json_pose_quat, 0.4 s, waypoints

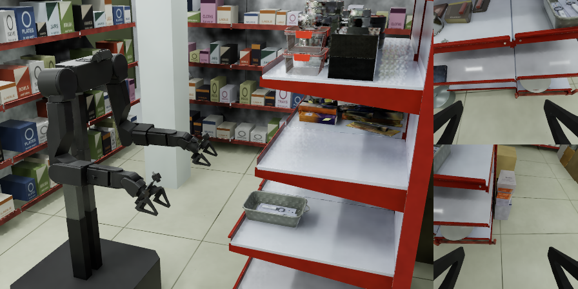R 604 -273 -215, 84 -10 -54, -2 -99 15, 99. L 604 274 -213, 83 10 -54, 3 -99 -15, 99. Base. Camera 1357 -1670 625, -33 88 -34, 94 35 0
{"right": {"position": [0.604, -0.273, -0.215], "rotation": [0.070, 0.876, 0.028, 0.476], "gripper": 0.099}, "left": {"position": [0.604, 0.274, -0.213], "rotation": [0.071, -0.879, 0.023, -0.472], "gripper": 0.099}, "base": [0.000, 0.000, 0.000]}

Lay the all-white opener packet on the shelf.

{"base": [0.017, -0.010, 0.000]}
